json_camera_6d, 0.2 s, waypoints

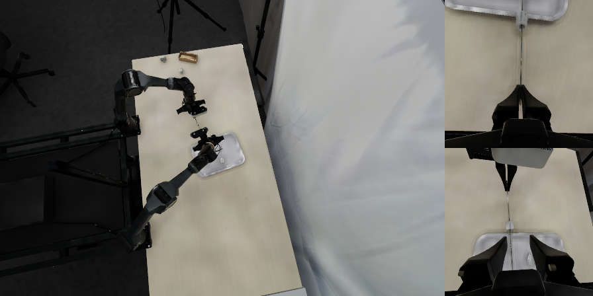R -77 -47 1160, -9 -31 95, 92 -38 -4, 44. L -164 -187 1258, 11 55 83, -91 39 -14, 2. Camera 1200, 0 -28 -96
{"right": {"position": [-0.077, -0.047, 1.160], "rotation": [-0.372, -0.870, -0.323, 0.924, -0.381, -0.038], "gripper": 0.044}, "left": {"position": [-0.164, -0.187, 1.258], "rotation": [0.401, 0.739, -0.541, -0.910, 0.390, -0.141], "gripper": 0.002}}

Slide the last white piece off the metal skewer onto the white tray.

{"right": {"position": [-0.097, -0.061, 1.185], "rotation": [-0.419, -0.859, -0.294, 0.902, -0.430, -0.032], "gripper": 0.044}, "left": {"position": [-0.164, -0.187, 1.258], "rotation": [0.399, 0.740, -0.541, -0.911, 0.388, -0.141], "gripper": 0.000}}
